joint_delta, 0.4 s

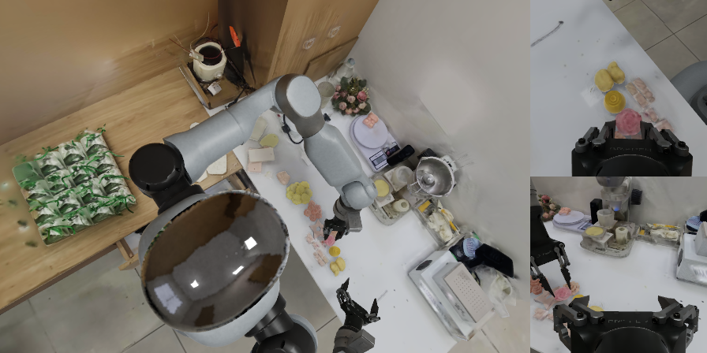R joints -121 73 71 134 20 -31 -37, 301 -348 154, 79 20 -58, 26 -97 1, 102. L joints 159 88 -89 -78 -47 16 44, 351 -186 51, -23 -34 -91, -77 63 -4, 37. Camera -5 -4 1174, 26 12 -96, 78 -61 14

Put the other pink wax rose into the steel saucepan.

L492483498481491514496497
